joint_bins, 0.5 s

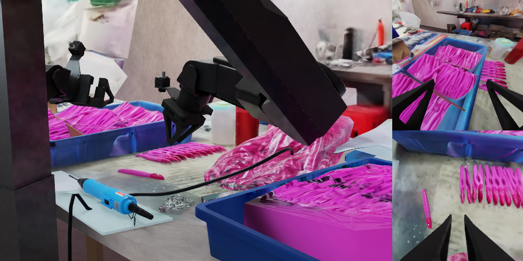R joints -42 21 59 -86 -46 20 66, 435 5 71, 15 45 -88, 95 -32 0, 24. L joints -1 -5 1 114 6 0 -43, 442 225 148, 93 -1 -36, -1 -100 0, 99. Camera -638 -529 342, 89 40 -21, 41 -91 0

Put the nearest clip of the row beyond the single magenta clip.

127 128 128 129 128 129 128 61 128 128 128 128 128 128 128 252
